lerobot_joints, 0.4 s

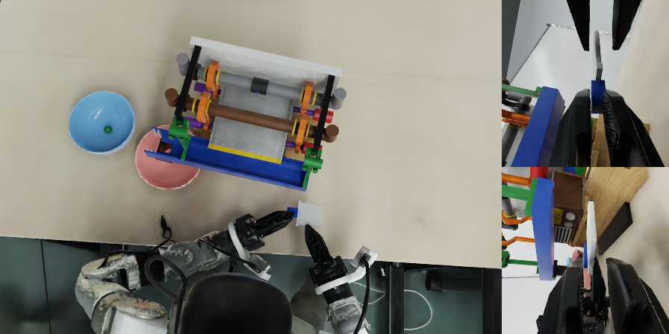R joints 36 -13 -4 -43 92 32 3, 197 -94 93, 87 47 -13, -1 -25 -97, 17. L joints -24 40 -66 -10 53 2 32, 219 -56 85, 48 -85 21, 0 -24 -97, 9. Camera 77 -5 940, 26 3 -97, 13 -99 0
{"right_j1.pos": 35.9, "right_j2.pos": -13.4, "right_j3.pos": -4.2, "right_j4.pos": -42.9, "right_j5.pos": 92.2, "right_j6.pos": 32.4, "right_j7.pos": 2.6, "right_grip.pos": 21, "left_j1.pos": -24.3, "left_j2.pos": 40.4, "left_j3.pos": -66.5, "left_j4.pos": -10.0, "left_j5.pos": 53.0, "left_j6.pos": 2.5, "left_j7.pos": 32.2, "left_grip.pos": 11}

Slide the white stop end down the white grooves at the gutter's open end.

{"right_j1.pos": 41.1, "right_j2.pos": -15.0, "right_j3.pos": -6.9, "right_j4.pos": -44.4, "right_j5.pos": 93.1, "right_j6.pos": 33.1, "right_j7.pos": 7.5, "right_grip.pos": 21, "left_j1.pos": -24.4, "left_j2.pos": 40.5, "left_j3.pos": -66.5, "left_j4.pos": -10.0, "left_j5.pos": 52.8, "left_j6.pos": 2.4, "left_j7.pos": 32.2, "left_grip.pos": 0}
